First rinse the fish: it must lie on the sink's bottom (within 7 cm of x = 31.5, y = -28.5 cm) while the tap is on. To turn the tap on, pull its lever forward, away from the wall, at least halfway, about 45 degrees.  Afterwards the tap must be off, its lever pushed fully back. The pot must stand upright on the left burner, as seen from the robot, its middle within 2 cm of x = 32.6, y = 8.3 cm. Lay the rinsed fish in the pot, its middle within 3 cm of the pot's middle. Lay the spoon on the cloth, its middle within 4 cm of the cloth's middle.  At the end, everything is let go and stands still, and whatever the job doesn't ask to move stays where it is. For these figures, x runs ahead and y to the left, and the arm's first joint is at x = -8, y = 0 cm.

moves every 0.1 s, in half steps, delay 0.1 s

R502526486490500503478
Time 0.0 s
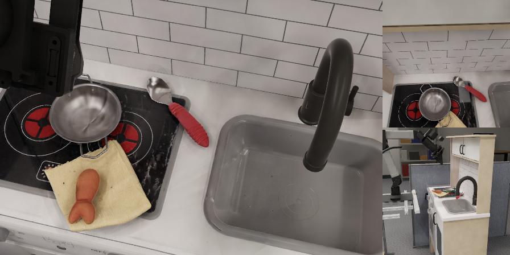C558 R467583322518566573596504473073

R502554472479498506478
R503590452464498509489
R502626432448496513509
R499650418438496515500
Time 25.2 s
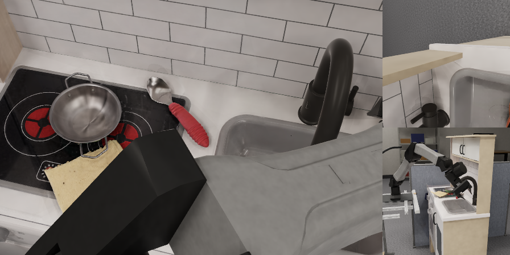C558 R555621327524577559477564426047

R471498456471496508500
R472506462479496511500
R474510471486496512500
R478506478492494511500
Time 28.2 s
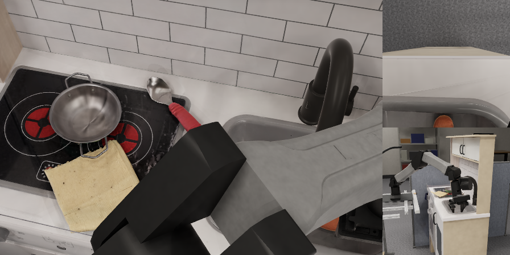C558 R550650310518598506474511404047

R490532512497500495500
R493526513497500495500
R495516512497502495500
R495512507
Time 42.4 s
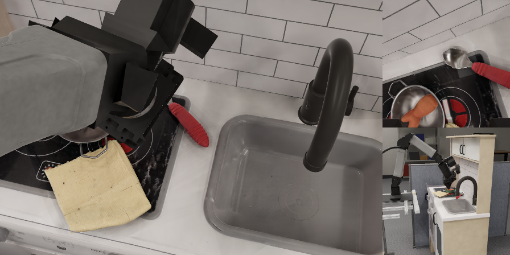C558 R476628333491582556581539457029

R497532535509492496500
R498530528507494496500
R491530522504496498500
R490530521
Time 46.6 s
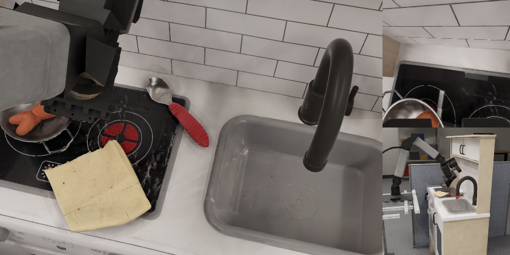C558 R460631339470580553593538495003

R492510511497490504497
R493500513499492503497
R495494516504494503497
R496492518505496502497
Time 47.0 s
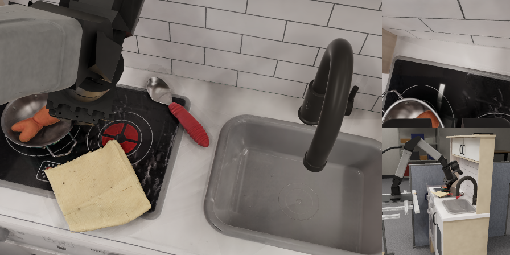C558 R460636340467581548592538499003

R496494518505498502497
R497498521505498502497
R497496526507498501497
R498496523507498501497
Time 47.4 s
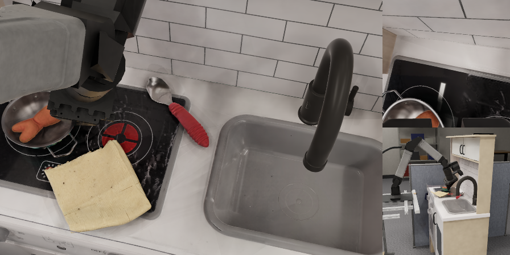C558 R459637340466581547592539499003

R500494518506498499497
R500494513
R500494513
R500494513
R500494513
R501494511
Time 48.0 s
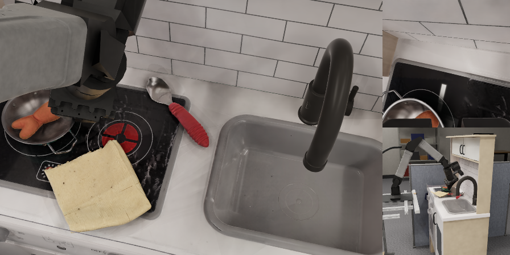C558 R459637342465580548592539500003

R502494508
R503494505
R503496505
R502496504
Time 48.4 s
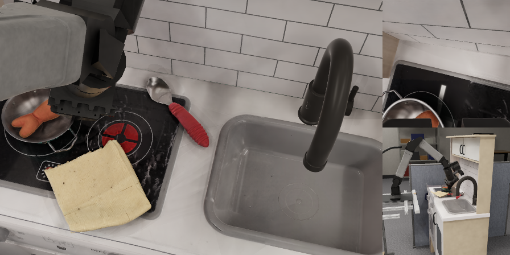C558 R459637342465580549592539501003

R502496504
hold
hold
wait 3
R500498500500502500526
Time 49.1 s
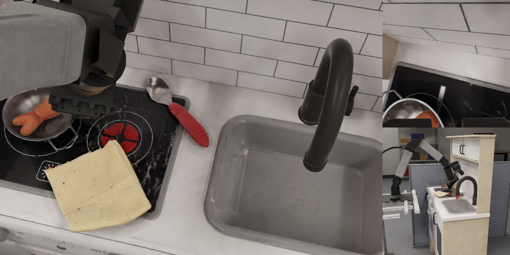C558 R459637343466580549592539501003

R500498500500502500527
R500498500500502500523
hold
hold
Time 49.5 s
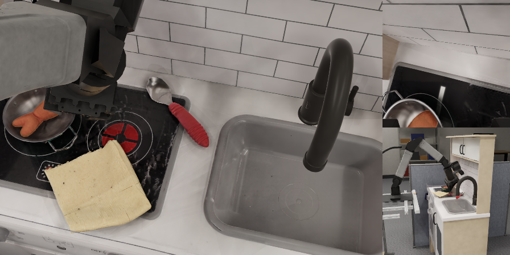C558 R459637343466580549592539501031

hold
hold
R508478480
R516458465
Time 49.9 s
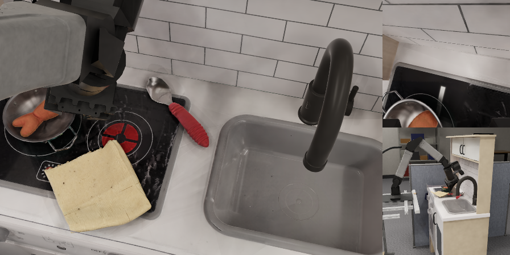C558 R459637343466580550592539501030

R535442440505496497500
R549436419508494494500
R570460409513484487509
R576484410516474483509
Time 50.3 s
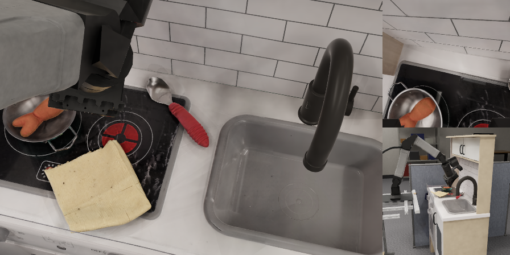C558 R467626337471578556594533503033

R578504423515462481506
R579508435513454482500
R579504447515448481500
R580498458515446481500
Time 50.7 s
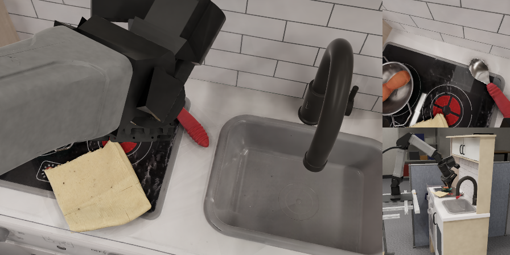C558 R483625327471576558596522519040

R575500467516446483500
R566504467513448487500
R550508466512454492500
R538508470511458495500
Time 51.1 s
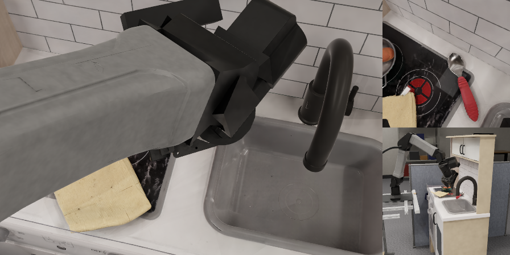C558 R497624324469575558592509537040

R522508473508466498500
R512508479505472502500
R499508485504482504500
R494508487501488506500
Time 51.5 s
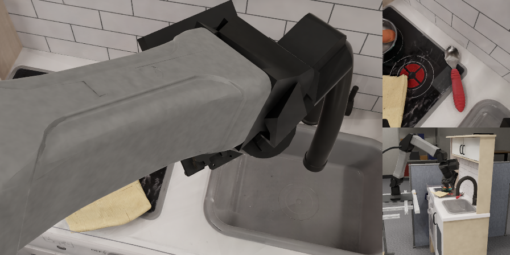C558 R503624322465575556586503551040

R490508489502492508500
R491508491500496509500
R494508492500496509500
R496508491499498507500
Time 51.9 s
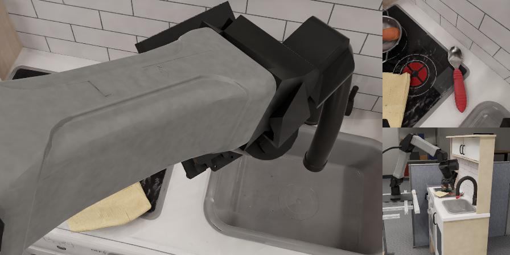C558 R503624321462574556584503554040

R496508491499498507500
R496504493
R496502497
hold
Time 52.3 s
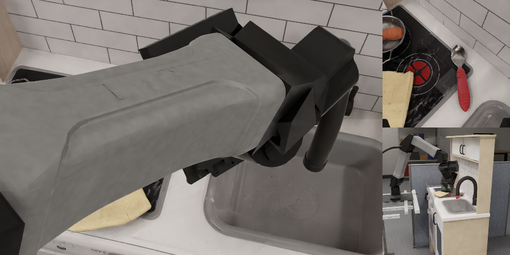C558 R502625320459573555584506554040

hold
hold
hold
R496512522507498496500
R488524542513494494500
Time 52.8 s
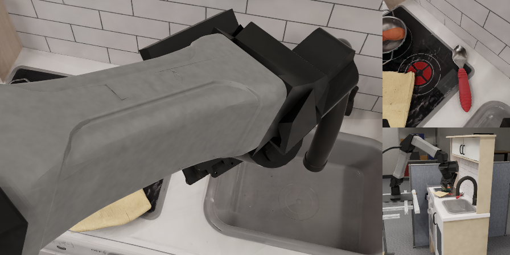C558 R502625320459573555584506554040

R489532566508490494500
R483540582500488496500
R489530571496490497500
R500518567495496494500
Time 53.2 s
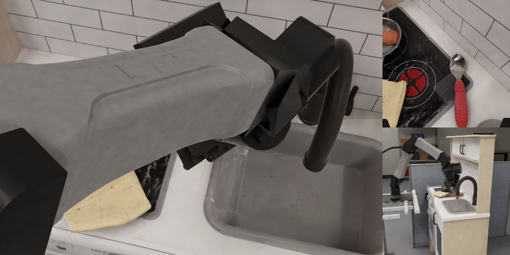C558 R500631331456572554579504561040

R507510555491500491500
R509514545487502493500
R499528525487502496500
R487538506487502500500
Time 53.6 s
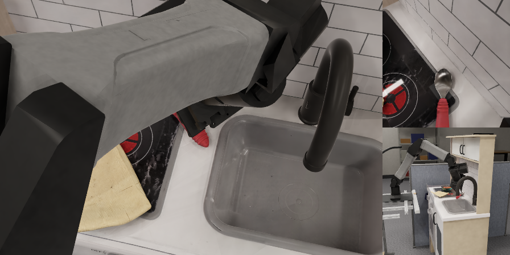C558 R502631339458573553578500562040

R487540497488504499500
R493536499491504500500
R494532501493504499500
R494534501493502499500
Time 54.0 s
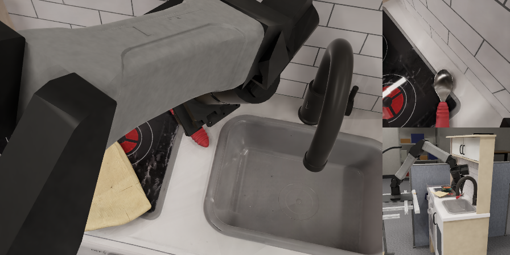C558 R501634340457574551579503562040

R492534502495502498500
R492534502494502496500
R490534503494502496500
R491530500495502498500
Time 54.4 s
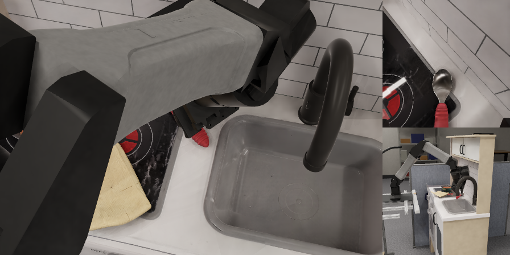C558 R501636341457574551579503562040

R492528497495502498500
R493524495495502498500
R493522495495502498500
R493520495493502499500
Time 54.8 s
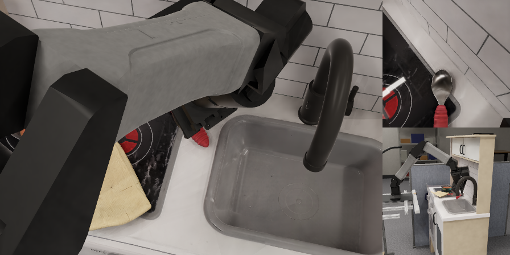C558 R500637342457574551578502562040

R493520495493502499500
R493516495493502499500
R496512496
R499506498
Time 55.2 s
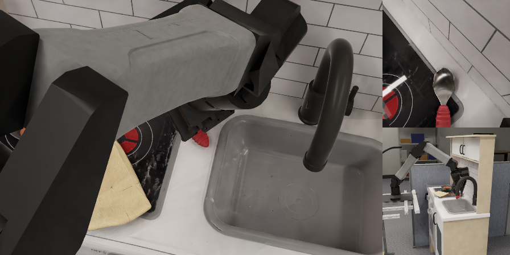C558 R500639341458576550579504561040

hold
hold
hold
hold
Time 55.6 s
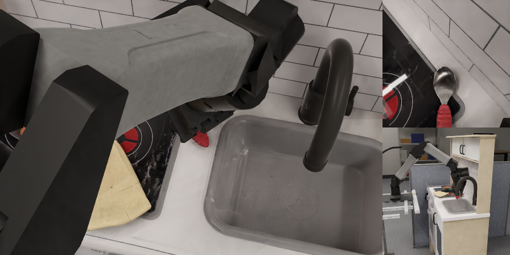C558 R500640341458577549579504561040

R500498500502500499460
R500498500502500499460
R500498500500500500475
R501498502502500499483
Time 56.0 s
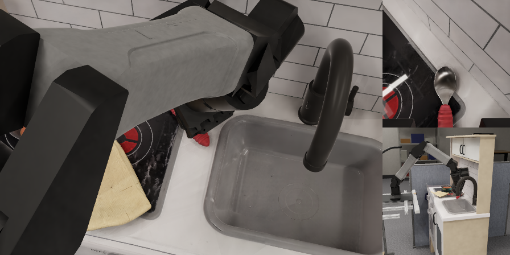C558 R499640341458577549579505561018

R501498502502500499483
R501498502502500499483
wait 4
R499480489
R496462479
R486436454504496500490
R475412432505492502490
R464416420510480502490
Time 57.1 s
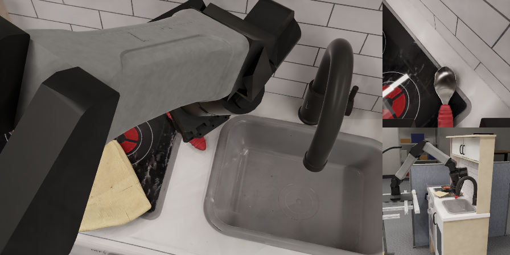C558 R497638336457577547579506561017

R460430421515472504490
R452458426514466506490
R437470429508460507490
R427466431504454504490
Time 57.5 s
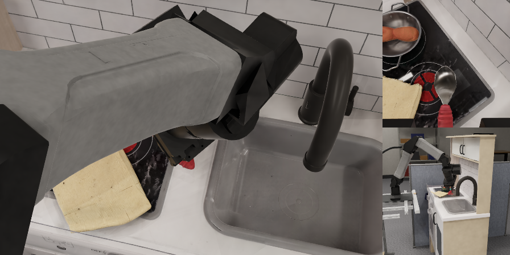C558 R491633324450575544570505571017

R441456449505460502490
R436454454506458499490
R434460457503458496490
R435468459501462497490
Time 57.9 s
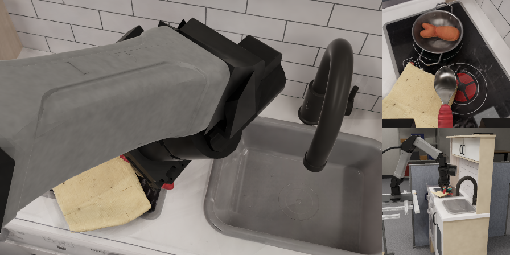C558 R484630317443574535557505582017

R450486467500470496490
R470500477500478496490
R482510482502484495490
R487508488502486495490
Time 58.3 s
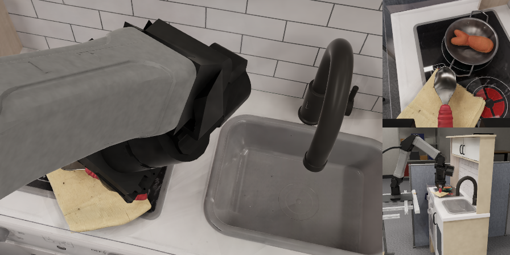C558 R476632312439575525544507589017

R493502495504490494490
R499500503506494495490
R503502505506496495490
R503504505505496497490
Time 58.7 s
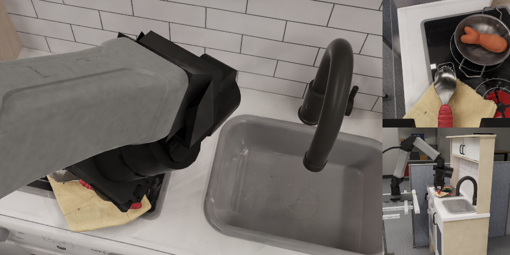C558 R475634311439576523542506590017

R503504505505496497490
R502508504
R500508500
R500504500
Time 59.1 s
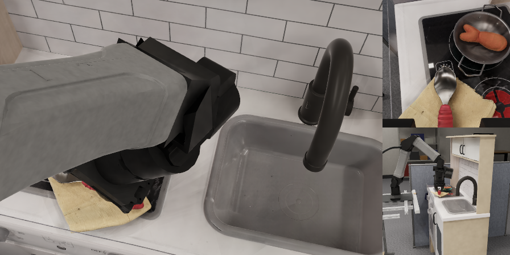C558 R475636311440576524542505591017

hold
hold
hold
hold
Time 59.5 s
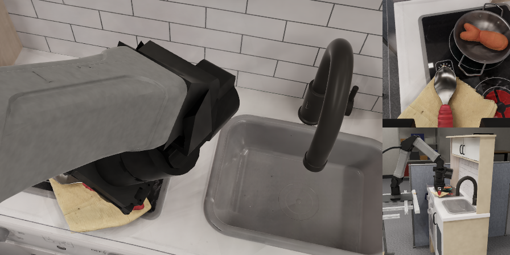C558 R476636312440576524541504591017

R500498500500498500515
R500498500500498500515
R500496500500500500514
hold
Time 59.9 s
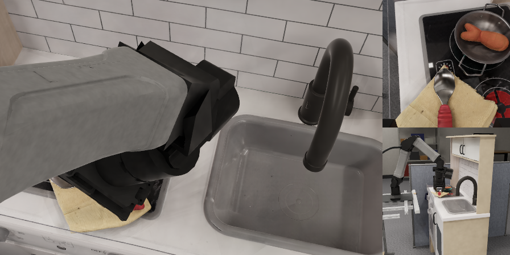C558 R476636312440576524541503591033

hold
hold
hold
hold
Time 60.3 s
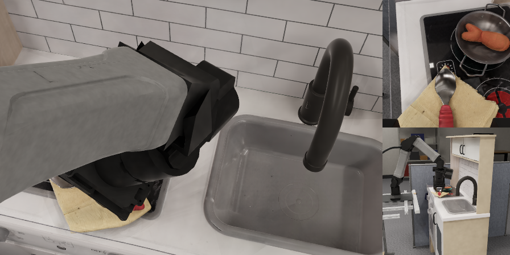C558 R475636311439576524541504591031

R501466502
R501436502
R516404496502504495500
R529384486504506491500
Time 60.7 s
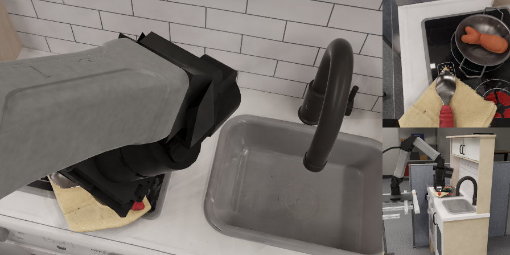C558 R476631312439576523540504591031

R544392471504510485508
R555410454503512483508
R551438450499512485505
R546452457499510485500
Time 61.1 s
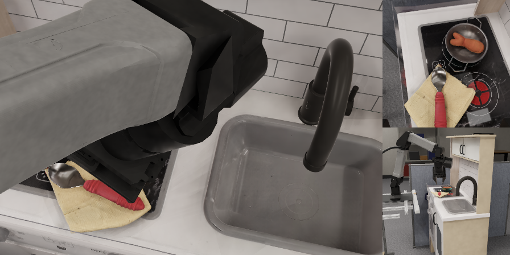C558 R484616308447579529546499589040

R534462470501506488500
R528466479503504487500
R519474488504502491500
R513478494504500491500
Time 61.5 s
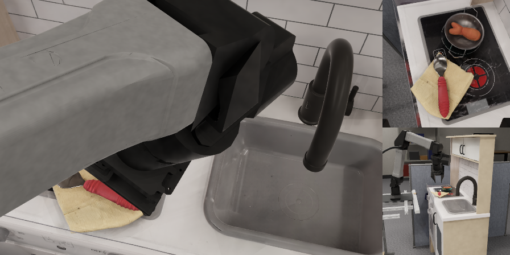C558 R487613305450581529549498587040

R509482496504500494500
R508482498504500494500
R508482498506502495500
R508484498506502495500
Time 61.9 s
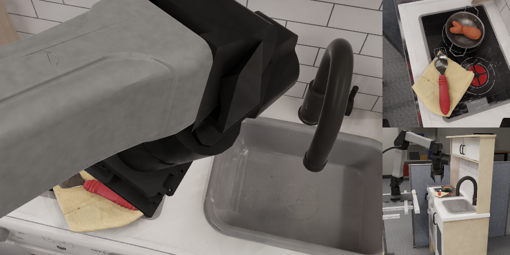C558 R488613304450582529548498588040

R508486498504502496500
R504492500
hold
hold
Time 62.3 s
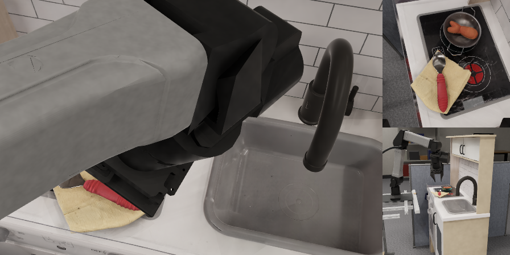C558 R489611304452582531549496587040

hold
hold
hold
hold
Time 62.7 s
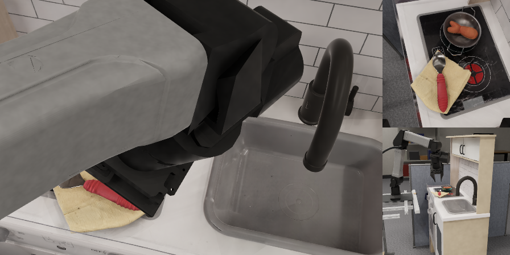C558 R489611304452582531549496587040

hold
hold
hold
hold
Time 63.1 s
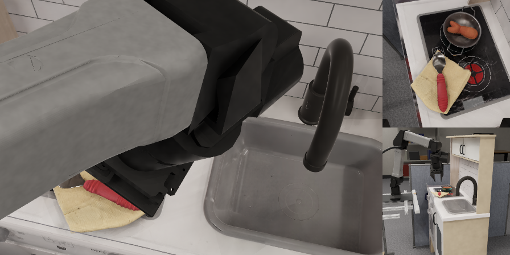C558 R489611304452582531549496587040

hold
hold
hold
hold
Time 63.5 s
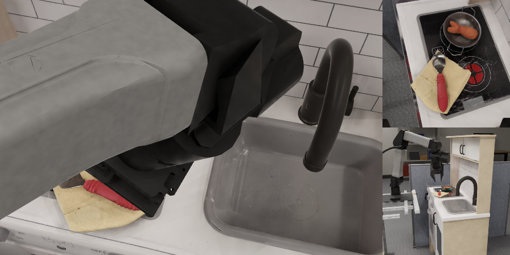C558 R489611304452582531549496587040

done
